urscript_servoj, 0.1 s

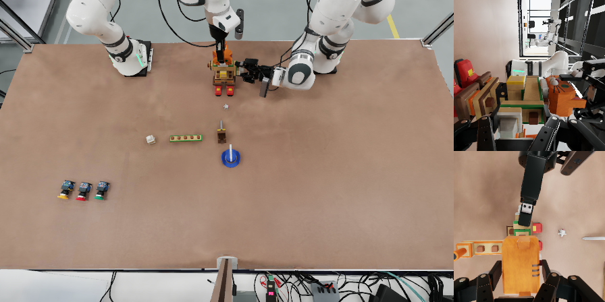R joints 74 0 2 -130 -2 132 -10, 127 -11 216, 2 4 -100, 100 -3 2, 63. L joints -35 24 -11 -156 -119 96 91, 133 53 142, -25 -97 0, 1 -1 100, 63. Camera 826 28 928, -33 -2 -94, 0 100 -2
servoj([1.3003, -0.0041, 0.0271, -2.2646, -0.0294, 2.3074, -0.1817]) # right
rq_move(73) # right
servoj([-0.6048, 0.4124, -0.1936, -2.7174, -2.0768, 1.6685, 1.5870]) # left
rq_move(73) # left

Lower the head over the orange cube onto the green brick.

servoj([1.3008, -0.0094, 0.0275, -2.2605, -0.0277, 2.3058, -0.1818]) # right
rq_move(75) # right
rq_move(189) # left
